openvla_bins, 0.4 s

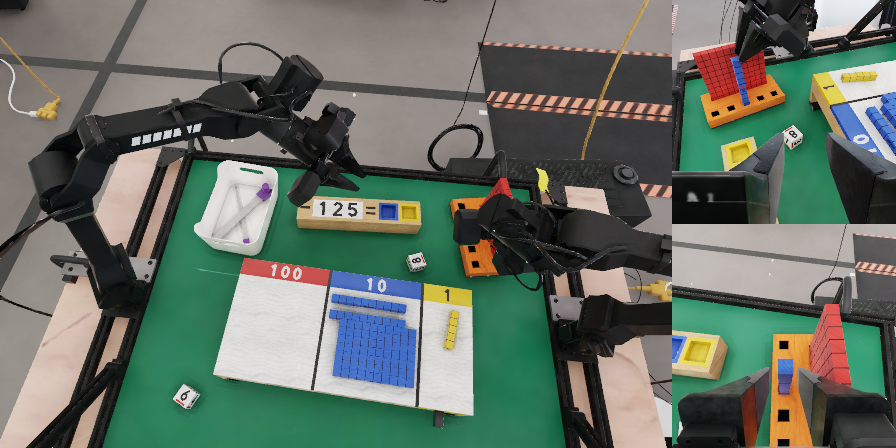R 300 -24 765, -5 -33 94, 100 -6 4, 23. L 34 -76 686, 80 53 30, -39 82 -42, 25. Camera 824, 2 -45 -89

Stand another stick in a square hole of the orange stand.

92 145 69 112 98 167 74 128 128 128 128 128 128 84
